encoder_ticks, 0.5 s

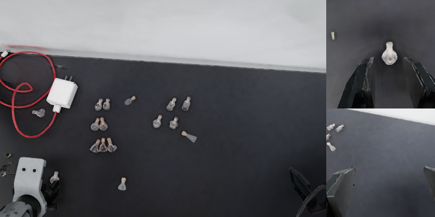R joints 5 -26 -40 -29 1 55 67, 231 -278 155, 73 32 -60, 35 -93 -6, 80. L joints 28 61 -2 -30 -69 35 28, 160 242 32, 50 2 -87, 1 -100 -1, 31. Camera 135 -12 763, 28 3 -96, 10 -100 0
2106,1753,1590,1715,2054,2679,2810,80,2369,2742,2031,1706,1259,2446,2369,31

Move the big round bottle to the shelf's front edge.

2106,1753,1590,1715,2054,2679,2810,80,1897,2575,1802,1757,1067,2686,2690,31
